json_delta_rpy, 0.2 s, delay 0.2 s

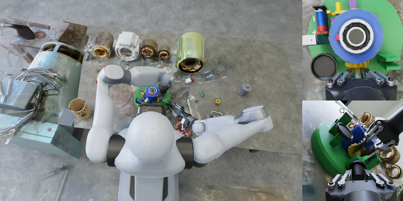R 433 -139 84, 74 57 -35, 61 -34 72, 30. L 474 -75 86, 1 1 -100, 86 -52 0, 24. Camera -170 2 1291, 46 0 -89, 2 -100 1

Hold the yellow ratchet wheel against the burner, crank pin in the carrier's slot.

{"right": {"position": {"x": 1.7, "y": 3.1, "z": 0.0}, "grip": 0.00}, "left": {"grip": 0.00}}
